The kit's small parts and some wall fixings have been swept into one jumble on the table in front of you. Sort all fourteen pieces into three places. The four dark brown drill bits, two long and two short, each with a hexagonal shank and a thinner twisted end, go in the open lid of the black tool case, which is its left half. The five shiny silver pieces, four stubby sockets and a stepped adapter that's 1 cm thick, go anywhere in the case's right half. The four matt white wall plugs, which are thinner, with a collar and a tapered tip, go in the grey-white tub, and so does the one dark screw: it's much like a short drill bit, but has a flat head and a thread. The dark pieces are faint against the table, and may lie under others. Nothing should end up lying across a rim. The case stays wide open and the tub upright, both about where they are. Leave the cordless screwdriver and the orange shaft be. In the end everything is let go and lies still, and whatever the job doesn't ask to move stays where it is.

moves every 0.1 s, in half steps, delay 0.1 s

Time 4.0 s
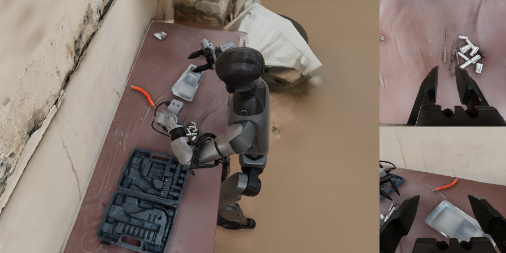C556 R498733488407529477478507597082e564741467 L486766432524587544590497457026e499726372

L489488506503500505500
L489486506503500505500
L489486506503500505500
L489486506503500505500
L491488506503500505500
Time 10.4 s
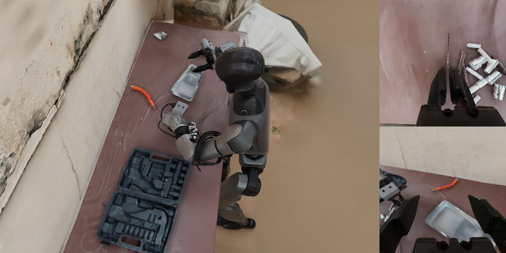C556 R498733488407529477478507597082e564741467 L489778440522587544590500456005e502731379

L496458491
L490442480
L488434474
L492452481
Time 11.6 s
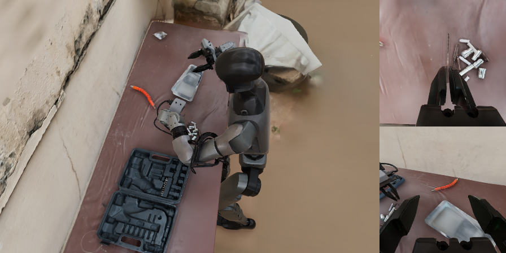C556 R498733488407529477478507597082e564741467 L487767435522587544590500456005e499727374

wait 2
L496498480500490500496
L490498461500480500496
R500504492502494498500 L485498438500472500496
R500508482501486496500e523486513 L485496430502470500496
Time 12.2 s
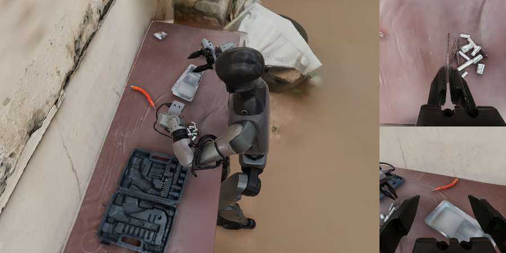C556 R498733488407529477478507597082e564740468 L486767430519587545593499462005e500728370

R499510478503482493500e529482518 L485494432502472502496
R497510468503476493500 L486492434502472502496
R496512462503472493500 L483492432502472502496
R498514462504470491500 L480494427502470500496
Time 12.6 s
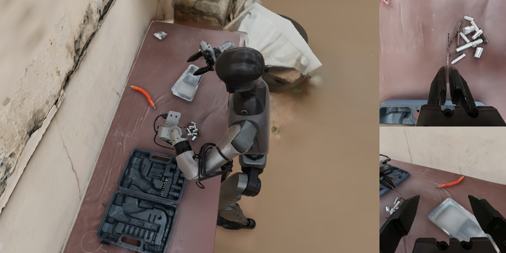C556 R498735484412534468468507595082e568738470 L483767417511587548598499479005e504728359

R500516461504468491500e516476525 L480494427502470502496
R500518463504468491500e516472527 L480494425502470502496
R500516463505468493500 L480494425500470502496
R496514464505470493500 L478492425500470502496
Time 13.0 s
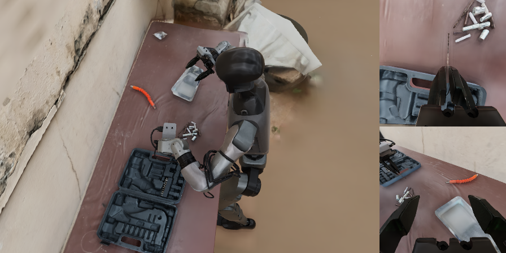C556 R499738478421541453452506587082e569734474 L480766403502587549600499497005e511728349

R499516465507470492500 L477492423502470502496
R499516467507470492500e500474527 L477494423502470502496
R502518471507472492460e502470528 L477494421502470502496
R502516469507470492460 L476494417500468502496
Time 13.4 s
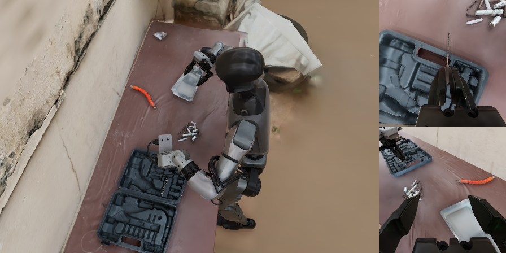C556 R499742472433547442437506577075e568732477 L476765390494587549599499515005e517726342

R499514467505472495460 L476496417500468502496
R498514472507470494477 L476494417500468502496
R501518475509470494489e485474524 L476494415500468502496
R502518479511472494500e485468526 L477496413498470500496
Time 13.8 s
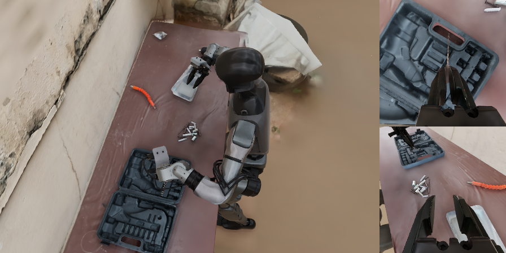C556 R499745466447552433424506565028e567728481 L473765376485587548595499532005e522724338

R501516475509472496500 L477496413498470500496
R498514474507472496500 L479498410498468500496e517498492
R499514478507472496500 L481498412500468500496e515500495
R500516482511470496500e473474518 L480500408498468500496
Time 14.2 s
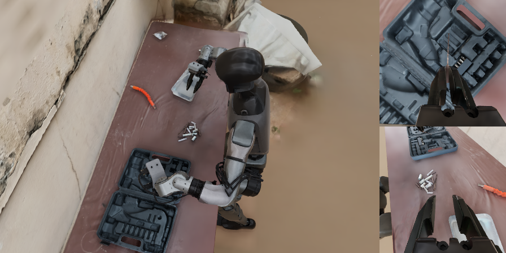C556 R499748461462557428414506550027e563724485 L469764362477586545588498548005e525722336

R500518482512470497500e472470520 L481502404496466499496
R500514482510472498500 L484502405496468499496
R499516476508470498500 L486512405495464497496
R499518478512466497500 L486520405495462497496
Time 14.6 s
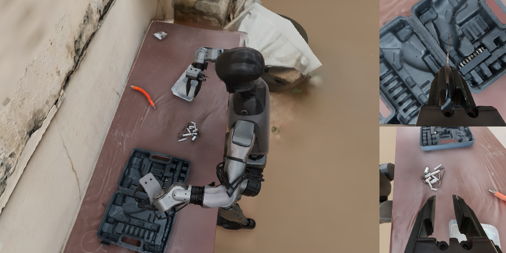C556 R500751457477563426406505534027e558720487 L465764349469586541577498564005e526722335

R499516488512474499500e467480509 L492520424493470497496
R502518489514472499500e467478509 L498534441495472497496
R501518484514466499500 L500546453495474497496
R497518476515458501500 L502548463495480497496
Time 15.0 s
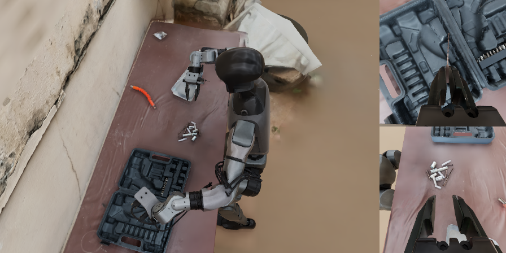C556 R501755454492569428401505515027e552719488 L463767338462586535565498576005e525722336

R500524482518458500500 L506542472493490497496
R501524485519458502500e454490496 L508528482493498497514
R501522485517458503500e454486496 L509518486495500495509
R502520489517458504500 L509508486495500495506
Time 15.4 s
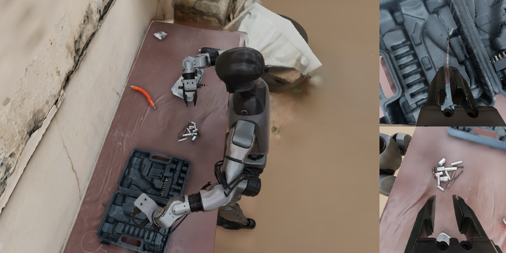C556 R501759449512577438401504486027e542719487 L462772335459585532560498580014e524725338

R501520485515458505500 L512506487495500495500
R497518488516456507500 L517490484495500495500
R496516491516456509500 L521474481495500497500
R495512495515462511500e463482492 L518460480
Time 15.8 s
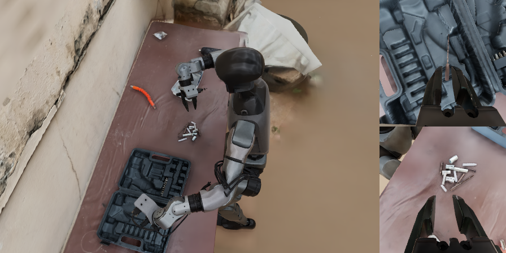C556 R502762447524582448407504464027e536718485 L463771334461586532561498580014e524724337

R495508497512468510500e469476497 L515462486
R495506497510476506500 L512468487
R496504491503484503500 L512478489
R492504491506476509500 L508490490
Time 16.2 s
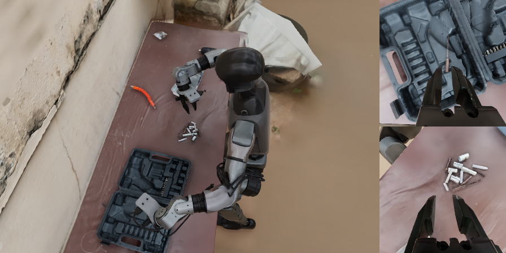C556 R503765446530586459416504447027e531716483 L465765333460586532561499579014e527721335

R489504494509466512500e471484490 L508498490
R489500496506474511500e474476493 L506502490
R491502498506472511500 L506502490
R495504495506470511500 L506502490
